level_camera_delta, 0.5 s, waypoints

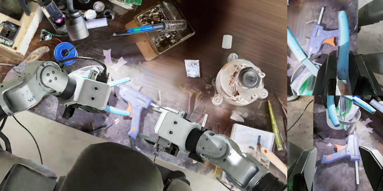R 16 877 75, -76 55 35, 44 2 90, 53. L -86 886 111, 59 77 -25, -31 -7 -95, 13. Camera 1017, 0 99 15, 100 0 0

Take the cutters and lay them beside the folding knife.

R521526514495506490501 L429483537500487497487
